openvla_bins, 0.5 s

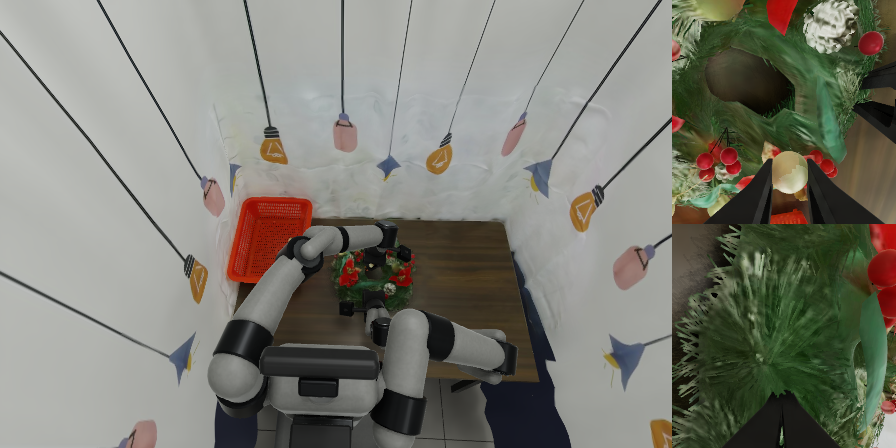R 113 239 1251, -7 -21 98, -1 -98 -21, 0. L 112 133 1212, -10 64 76, -13 75 -65, 20. Camera 1244, -1 -51 -86

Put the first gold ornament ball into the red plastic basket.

128 128 128 128 128 128 0 78 113 135 135 134 120 22
